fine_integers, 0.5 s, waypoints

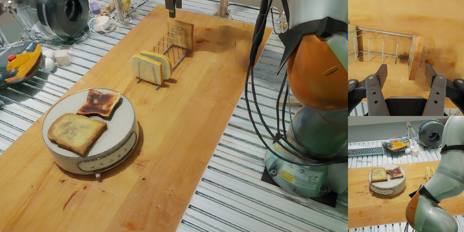R 569 -364 179, 0 0 -100, 10 -100 0, 69. Camera 99 568 744, 32 -59 -74, -90 -44 -4
56862,-36423,17929,-31338,-1535,23,6857

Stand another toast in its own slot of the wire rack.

58815,-33254,17731,-31325,-1818,84,6802
